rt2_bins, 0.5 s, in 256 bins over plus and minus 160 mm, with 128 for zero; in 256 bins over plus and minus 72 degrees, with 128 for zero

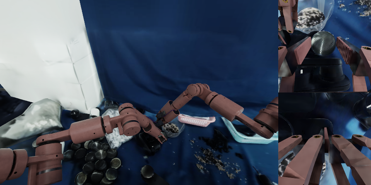R 580 -107 37, 17 43 -89, 92 26 30, 0. L 480 -130 66, 24 -52 -82, -92 -40 -1, 53. Base. Camera 54 -1 672, 80 -1 -60, -2 -100 -1

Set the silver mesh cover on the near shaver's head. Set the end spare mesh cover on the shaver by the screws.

0 128 128 128 128 128 128 255 136 129 129 128 128 128 103 128 128 128
